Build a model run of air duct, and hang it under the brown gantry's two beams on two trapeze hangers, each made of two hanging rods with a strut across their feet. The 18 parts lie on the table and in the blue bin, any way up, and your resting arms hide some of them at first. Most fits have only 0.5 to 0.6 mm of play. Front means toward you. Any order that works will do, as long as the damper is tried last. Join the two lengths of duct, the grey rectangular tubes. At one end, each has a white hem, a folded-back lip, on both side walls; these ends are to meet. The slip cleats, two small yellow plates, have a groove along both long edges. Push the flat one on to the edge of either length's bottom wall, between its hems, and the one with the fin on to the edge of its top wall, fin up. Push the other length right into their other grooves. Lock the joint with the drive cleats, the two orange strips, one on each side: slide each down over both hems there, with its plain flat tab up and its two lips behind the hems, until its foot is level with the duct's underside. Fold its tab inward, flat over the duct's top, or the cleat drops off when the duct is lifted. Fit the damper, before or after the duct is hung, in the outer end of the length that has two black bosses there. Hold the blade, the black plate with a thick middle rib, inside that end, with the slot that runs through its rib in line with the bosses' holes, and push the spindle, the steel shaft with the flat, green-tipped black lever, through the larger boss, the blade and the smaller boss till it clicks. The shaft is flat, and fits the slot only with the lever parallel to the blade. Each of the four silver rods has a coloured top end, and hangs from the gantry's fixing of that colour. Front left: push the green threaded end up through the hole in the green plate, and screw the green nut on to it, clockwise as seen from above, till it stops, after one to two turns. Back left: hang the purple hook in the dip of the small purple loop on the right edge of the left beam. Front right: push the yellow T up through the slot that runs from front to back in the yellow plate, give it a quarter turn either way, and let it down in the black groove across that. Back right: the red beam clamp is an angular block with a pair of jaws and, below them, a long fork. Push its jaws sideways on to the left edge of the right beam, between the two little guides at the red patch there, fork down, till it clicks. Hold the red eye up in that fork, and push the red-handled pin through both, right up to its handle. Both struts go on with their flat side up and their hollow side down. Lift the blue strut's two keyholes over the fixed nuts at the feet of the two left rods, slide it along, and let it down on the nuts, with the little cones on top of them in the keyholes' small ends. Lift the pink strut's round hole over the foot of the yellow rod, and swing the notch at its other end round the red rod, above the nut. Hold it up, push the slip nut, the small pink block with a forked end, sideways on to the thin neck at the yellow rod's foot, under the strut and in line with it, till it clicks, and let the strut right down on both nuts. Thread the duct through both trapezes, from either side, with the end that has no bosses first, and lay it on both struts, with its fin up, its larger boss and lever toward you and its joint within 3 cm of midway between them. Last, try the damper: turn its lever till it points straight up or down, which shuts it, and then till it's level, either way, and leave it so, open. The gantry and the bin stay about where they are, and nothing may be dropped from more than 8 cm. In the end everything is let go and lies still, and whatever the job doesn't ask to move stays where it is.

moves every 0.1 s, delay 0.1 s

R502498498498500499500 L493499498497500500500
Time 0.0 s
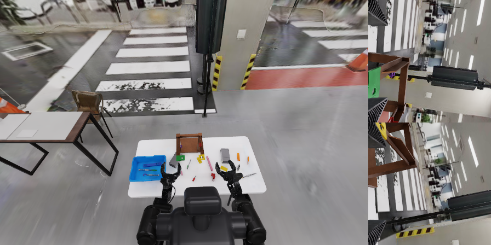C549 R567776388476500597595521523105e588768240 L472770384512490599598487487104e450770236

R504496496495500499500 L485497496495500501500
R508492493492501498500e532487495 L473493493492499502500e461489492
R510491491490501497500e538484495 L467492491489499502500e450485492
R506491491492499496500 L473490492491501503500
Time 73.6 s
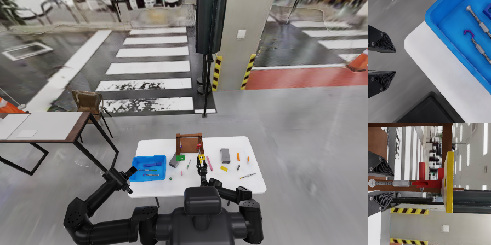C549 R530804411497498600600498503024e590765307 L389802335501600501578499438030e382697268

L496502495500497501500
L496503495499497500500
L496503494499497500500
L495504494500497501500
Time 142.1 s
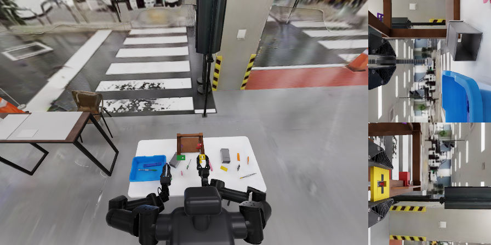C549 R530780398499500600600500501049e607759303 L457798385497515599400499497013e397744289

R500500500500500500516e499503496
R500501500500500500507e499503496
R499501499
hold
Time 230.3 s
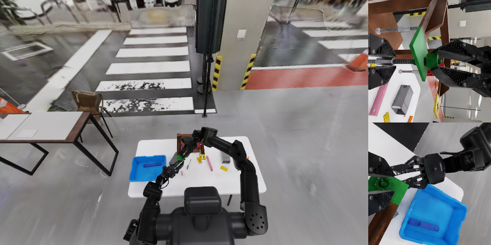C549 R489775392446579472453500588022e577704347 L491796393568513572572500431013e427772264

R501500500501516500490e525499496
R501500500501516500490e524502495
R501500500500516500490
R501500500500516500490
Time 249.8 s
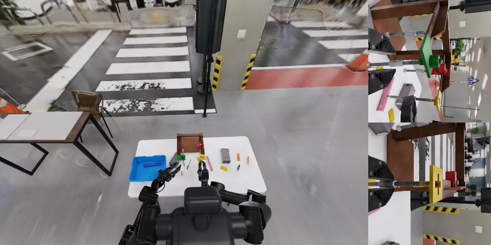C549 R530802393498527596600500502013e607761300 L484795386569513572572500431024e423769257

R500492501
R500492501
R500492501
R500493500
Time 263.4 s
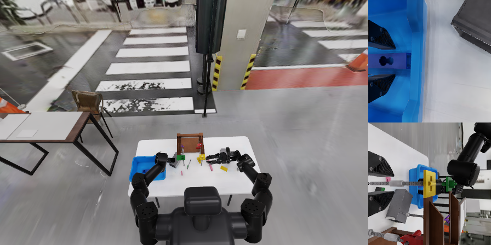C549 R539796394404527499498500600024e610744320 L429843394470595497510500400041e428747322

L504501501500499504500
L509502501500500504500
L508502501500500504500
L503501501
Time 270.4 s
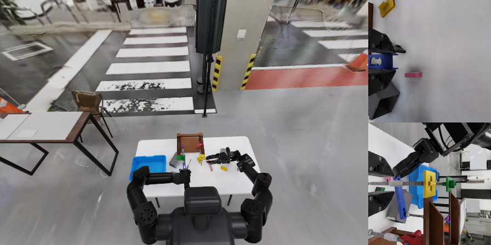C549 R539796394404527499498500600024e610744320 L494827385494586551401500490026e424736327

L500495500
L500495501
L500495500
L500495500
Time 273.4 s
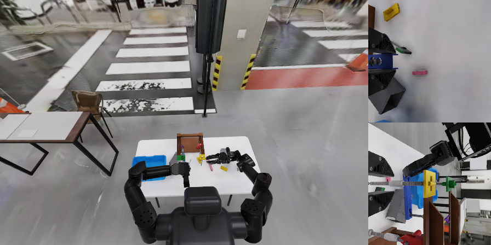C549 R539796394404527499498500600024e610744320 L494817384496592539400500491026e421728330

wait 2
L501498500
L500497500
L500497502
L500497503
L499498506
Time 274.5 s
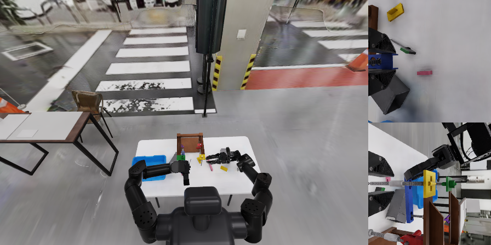C549 R539796394404527499498500600024e610744320 L494816387496592539400500491026e422727331

L500500504
L500501503
L500502502
L500503501
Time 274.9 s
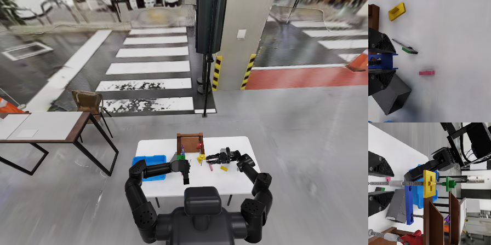C549 R539796394404527499498500600024e610744320 L494816388496592539400500491026e422727331

L500504500
L499505500
L500505499
L500504500
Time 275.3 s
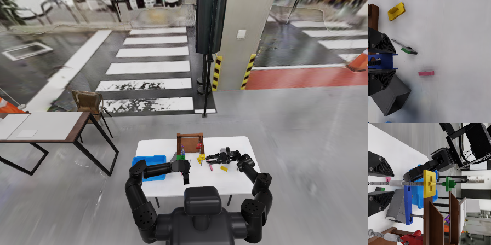C549 R539796394404527499498500600024e610744320 L494817388496592539400500491026e423727331

L500503500
L499502500
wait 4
R500498493 L500501500499500500514
R500496485 L500501500499500500512
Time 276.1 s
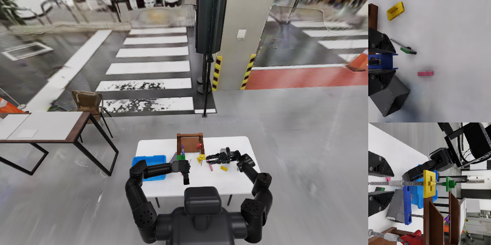C549 R539796393404527499499500600024e611743319 L494817388496592539400500491026e423727331

R500494472 L500497498499500500510
R498492464 L501493497
R498493469 L501493498
R498493468 L500488497
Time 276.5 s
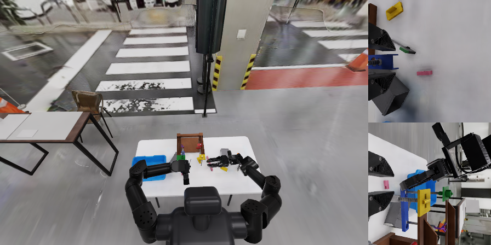C549 R540793384404527500499499600024e621739312 L494817388496592538400499491036e423727331

R499491465 L499483494
R499493469 L500484495
R498495476 L491486492
R498496480 L481486487
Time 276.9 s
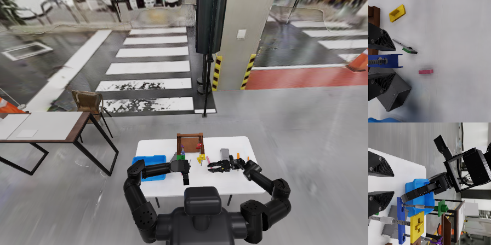C549 R540789372404527499499499600024e630734304 L492811385496592538400500491036e418725329

R500498487 L473490486
R499500494 L470495485
L471498487
L471500486
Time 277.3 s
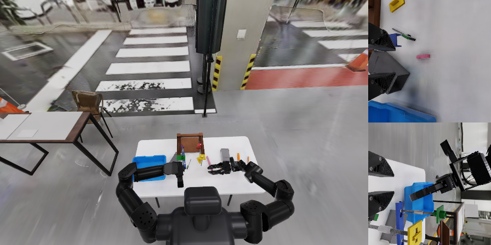C549 R540789369404527499498500600024e632733302 L482809380496592538400500490036e409722323

L469500486
L468500486
L469499486
L468499486e477496471
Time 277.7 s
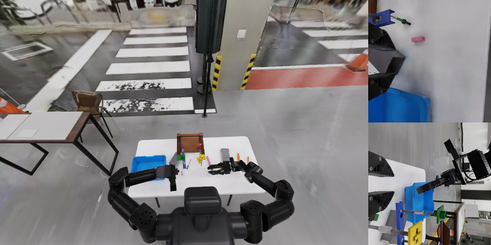C549 R540789369404527499499500600024e632733302 L469809374496592538400500490036e400720314

L468500487e479496471
L469500486
L468499486
L468500486
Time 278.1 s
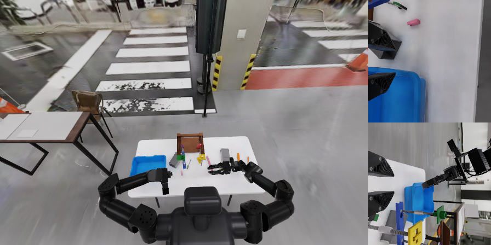C549 R540789369404527499498500600024e632733302 L454809368496592538400500491036e391717302

L473500488
L478500491
L483499493
L485499494
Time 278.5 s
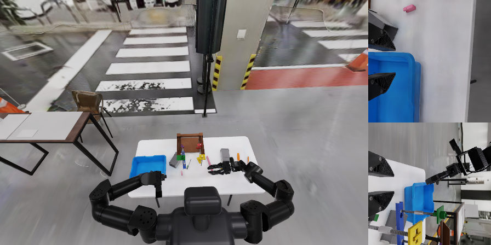C549 R540789369404527499498500600024e632733302 L446809364496592538400500490036e387714294

L489499495
L492500497
L494500497
L493499497
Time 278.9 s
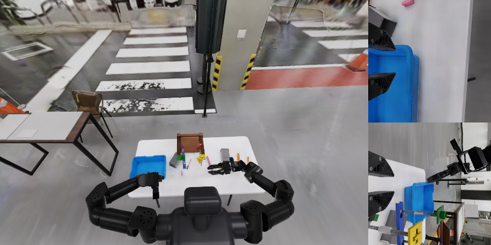C549 R540789369404527499498500600024e632733302 L442809362496592538400500490036e385713290

L493499497
L493499497
L494500497
L496500498
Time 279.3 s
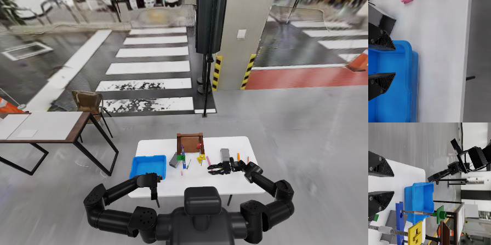C549 R540789369404527499498500600024e632733302 L439809361496592538400500490036e385712288

hold
hold
hold
R497501498499502499500
R493502497498504498500
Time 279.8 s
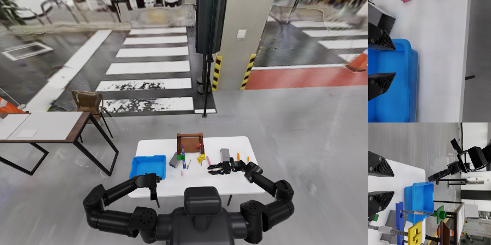C549 R540789369404527499499500600024e632733301 L438809361496592538400500490036e384712287

R488506493496508496500
R483509491496512495500
R478511488495514494500
R476512488494515494500
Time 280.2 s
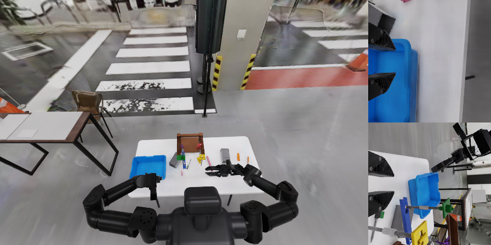C549 R533793367407535515518505598024e635730298 L438809361496592538400500491036e384712287

R475512490494515494500
R476513491494515494500
R476513493494514495500
R475514495494514495500
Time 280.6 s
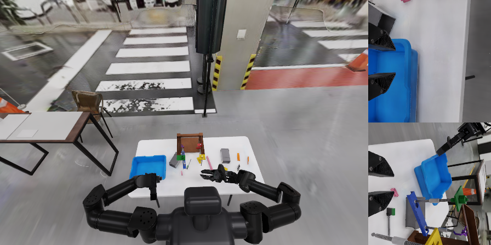C549 R524799365417545533541509591024e635730297 L438809361496592538400500491036e384712287

R475515497494515494500
R474515498494515494500
R474516499494515495500
R474517501494515495500
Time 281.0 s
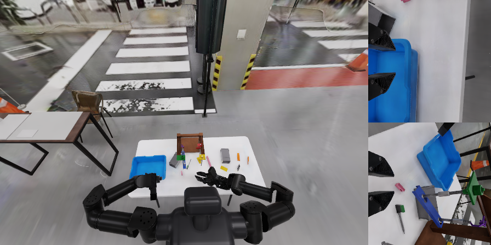C549 R515806366431555547562511577024e629738301 L438809361496592538400500491036e384712287

R475518504494515494500
R475518507495515494500e465535511
R477521510495515494500e460536509
R477523510494516494500
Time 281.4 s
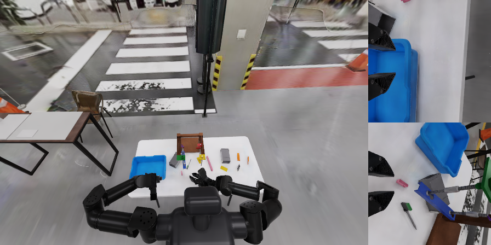C549 R505813368448564557579510561024e616750306 L438809361496592538400500491036e384712287

R478523512494516494500
R477523513494516494500
R479525515494516494500
R480523514495514495500
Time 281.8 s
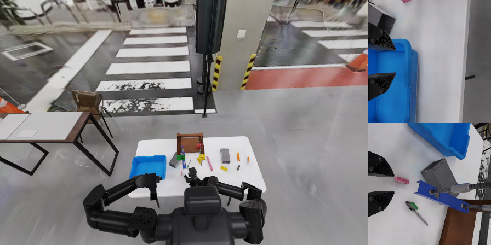C549 R497821372466572561590507542024e599760309 L438809361496592538400500491036e384712287

R488517511496510496500
R491514509497508497500
R493513511497508497500
R493512509497507497500
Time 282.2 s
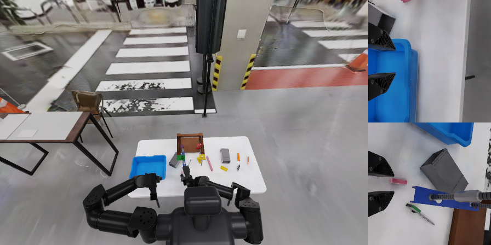C549 R490828377480577561596503528024e583765311 L438809361496592538400500491036e384712287

R495509508498505497500
R496507507499504498500
R498504505499503499500
R500504505499503499500
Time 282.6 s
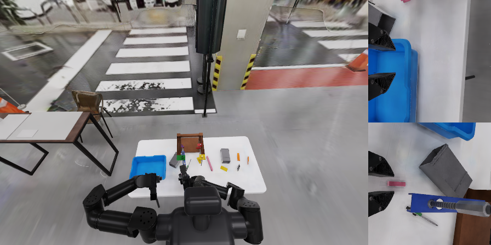C549 R488831378485578560597501523024e576765311 L438809361496592538400500491036e384712287

R499505505499503499500
R497505506499503499500
R498505506499503499500
R500503505
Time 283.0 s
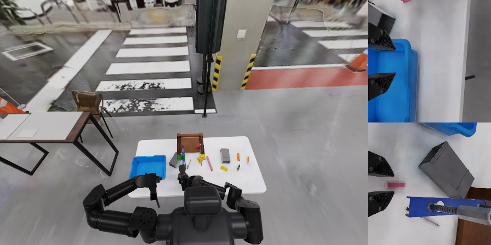C549 R487833380488579560598501519024e573765312 L438809361496592538400500491036e384712287

R501502503e499496507
R502500502e501496507
R503500503
R502501501
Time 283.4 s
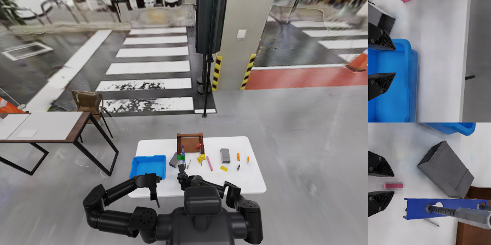C549 R486833380489579560598501518024e572765313 L438809361496592538400500491036e384712287

hold
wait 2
R501503501
R500505502
R500509504
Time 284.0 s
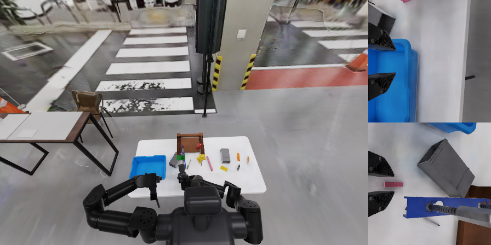C549 R487834381489580560598500518024e572765313 L438809361496592538400500491036e384712287

R499511505
R500513505
R500512505
R500508504
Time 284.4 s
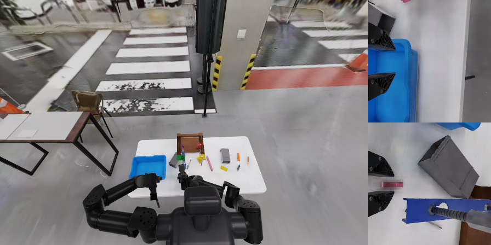C549 R486838382489580560598500518024e570764313 L438809361496592538400500491036e384712287

R500506503e498496506
R499506503e498496506
R500506504
R500506503
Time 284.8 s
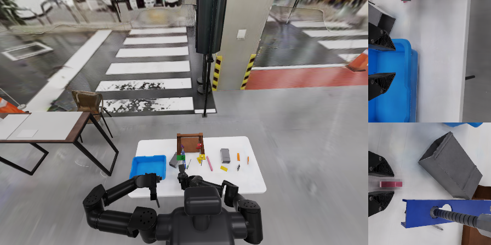C549 R486842384489580560598500518024e569764315 L438809361496592538400500491036e384712287

R500505503
R500505503
R500503502501500499476
R500501501501500499476
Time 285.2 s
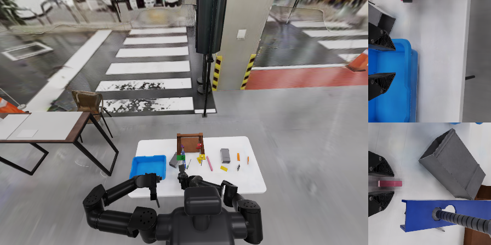C549 R486843384489579560598500518020e568764315 L438809361496592538400500491036e384712287

R499500500500500500484
R500500500500500500491
R500500500500500500491
R500500500500500500491
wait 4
R500496500
R500491500
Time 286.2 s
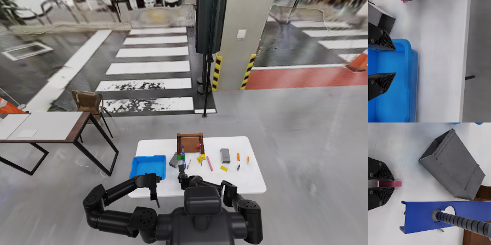C549 R486843384490579560598499518010e568763315 L438809361496592538400500491036e384712287

R501482499
R502475499
R511475493500495501491
R520477486500491501491
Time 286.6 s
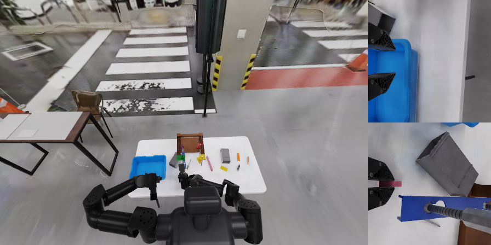C549 R488836383488580559598500520010e573763316 L438809361496592538400500491036e384712287

R516487491501494500491
R514491489501493501491
R522493482500490500491
R532494480500489499491
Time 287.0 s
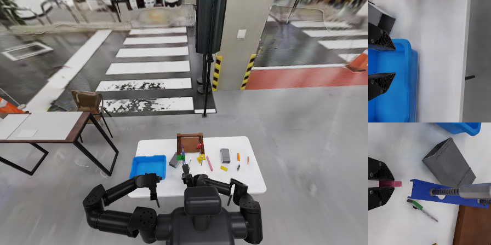C549 R498832377482580558595499531010e588760315 L438809361496592538400500491036e384712287

R527493480500487501491
R529493480500486501491
R529493482501487500491
R528493482501486500491
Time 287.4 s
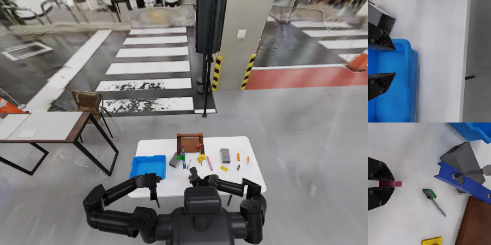C549 R508830371472580554589500546010e603755313 L438809361496592538400500491036e384712287

R529495481500485500491
R527496485501488499491
R526495485501487499491
R527495482500484500491
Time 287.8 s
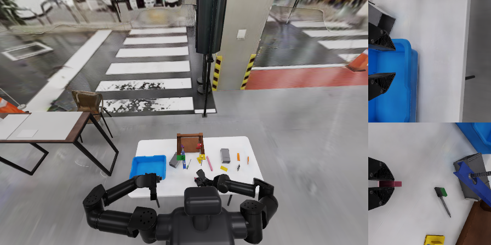C549 R519829364462579548578500562010e617746309 L438809361496592538400500491036e384712287

R524496489500488499491
R523497488500487499491
R526496485500482500491
R533499487500481499491
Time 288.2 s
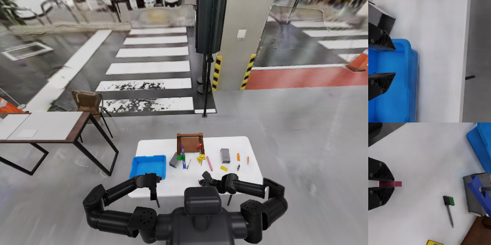C549 R529828358453579538563500578010e627737305 L438809361496592538400500491036e384712287

R529498489501482500491e519480483
R526499490501482500491e514484485
R526501491500482500491
R524502496500481500491
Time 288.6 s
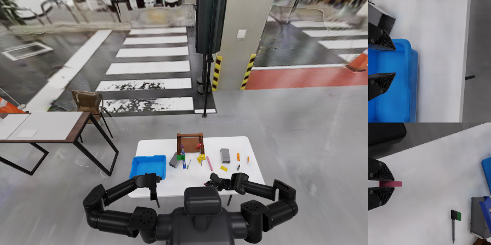C549 R540827353444579523538500592010e634729300 L438809361496592538400500491036e384712287

R523503499500482499491
R520504501500482499491
R518505502501482500491
R516506506501482500491
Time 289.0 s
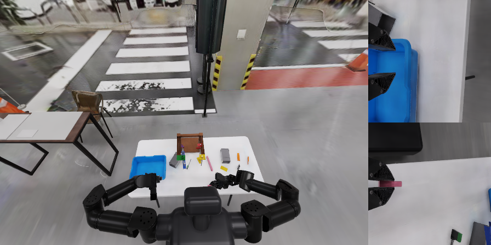C549 R549829352439579505507500600010e635727300 L438809361496592538400500491036e384712287

R514507506500481499491
R511507510501481499491
R510508512501482500491
R507509514500482500491
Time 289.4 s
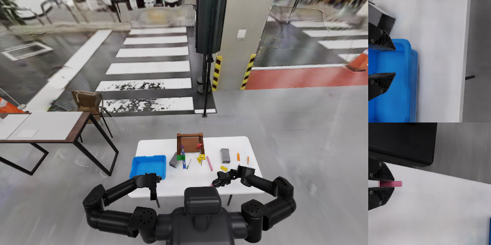C549 R553831353440579489482500598010e632729305 L438809361496592538400500491036e384712287

R506510516500481499491
R502511518501483499491e471521524
R501512519501486499491e470521521
R499508512500493500491
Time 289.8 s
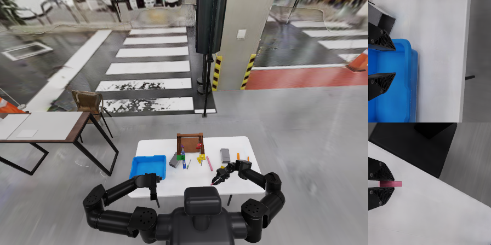C549 R554835359445580474457500590010e622735314 L438809361496592538400500491036e384712287

R500509508500497500491
R500510504500497500491
R498510503
R500508502
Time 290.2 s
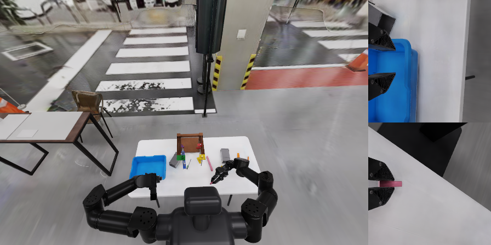C549 R553838362447579471451500587010e615740318 L438809361496592538400500491036e384712287

R501508500
R501509499
R500508499
R500506499
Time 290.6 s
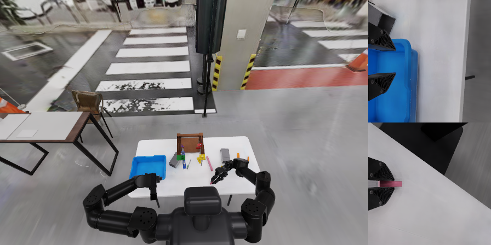C549 R553841362447579470451500587010e612742319 L438809361496592538400500491036e384712287

R499506499
R500504499
R500502499
hold
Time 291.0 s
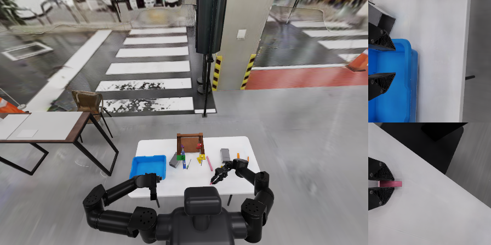C549 R553843362447579470451500587010e611743320 L438809361496592538400500491036e384712287

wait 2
R499500499500499500514
R499500499500500500512
R500500500500500500510
hold
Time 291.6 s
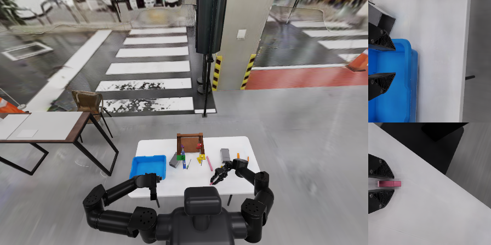C549 R553843362447579470451500587018e611743320 L438809361496592538400500491036e384712287

hold
hold
hold
R502497501
R504493503
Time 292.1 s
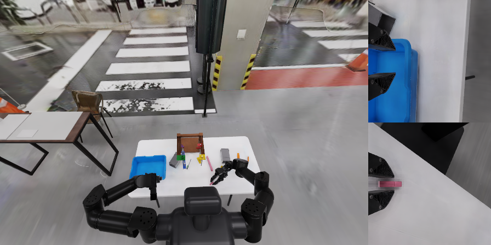C549 R554843362447580470451500587020e612742319 L438809361496592538400500491036e384712287

R509485507
R512480510501501500500
R511479514501506500491
R507481517500510500491
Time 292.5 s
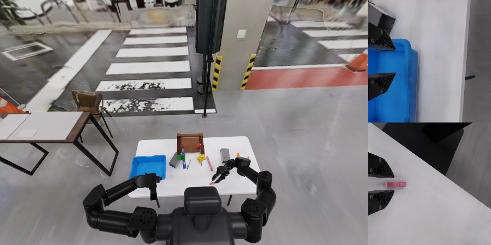C549 R557837364447580471452500588020e614740319 L438809361496592538400500491036e384712287

R503485520500514500493
R500487522500517499500
R499490522500519499500
R498490522500519500500
